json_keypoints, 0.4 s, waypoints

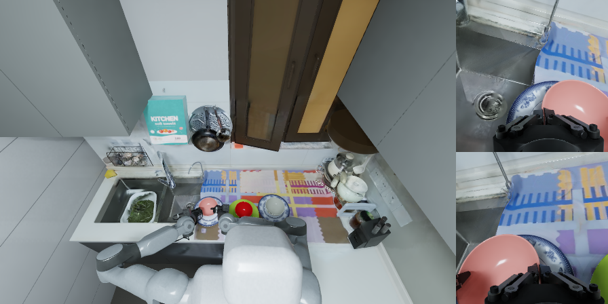R 540 140 67, 67 29 -69, 17 -95 -25, 4. L 521 261 67, 72 -5 -69, 17 -95 25, 4. Camera -54 16 1272, 68 4 -74, 3 -100 -2
{"right": {"points": [460.3, 104.5, 149.4, 538.2, 151.5, 70.1, 542.2, 128.2, 64.1]}, "left": {"points": [434.3, 267.1, 149.1, 523.3, 249.4, 69.7, 519.3, 272.2, 63.7]}}

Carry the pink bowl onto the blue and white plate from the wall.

{"right": {"points": [460.3, 105.3, 134.9, 536.1, 164.0, 58.6, 544.3, 116.6, 46.4]}, "left": {"points": [432.0, 268.1, 132.9, 523.2, 238.4, 56.6, 514.8, 285.7, 44.3]}}
